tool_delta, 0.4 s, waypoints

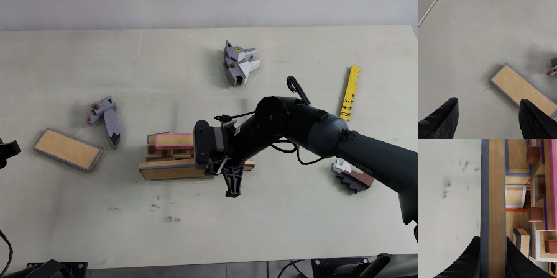R 18 589 223, -46 88 -5, -6 3 100, 16. L -389 493 213, -26 73 63, 93 2 36, 55. Camera 717, 2 90 44, 100 -2 0

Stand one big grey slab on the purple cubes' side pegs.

R500515506497503499484 L500500500500500500501
